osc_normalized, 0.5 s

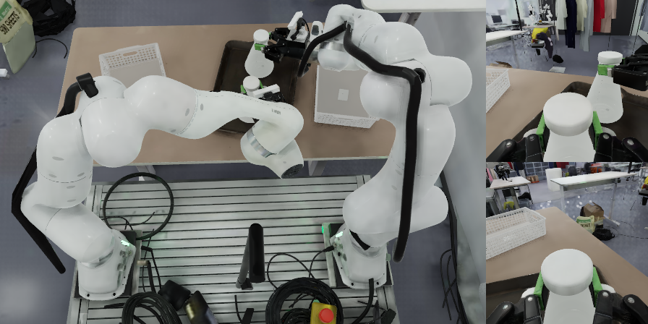R 629 -112 147, 40 90 -17, 92 -40 0, 46. L 442 -72 146, 95 28 -17, 28 -96 -1, 46. Camera -289 -12 1153, 42 -2 -91, -4 -100 1

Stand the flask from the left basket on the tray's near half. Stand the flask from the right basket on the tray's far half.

[-0.009, -0.022, 0.004, -0.003, 0.006, 0.003, -1.00, -0.022, -0.007, 0.004, -0.003, 0.002, -0.004, -1.00]
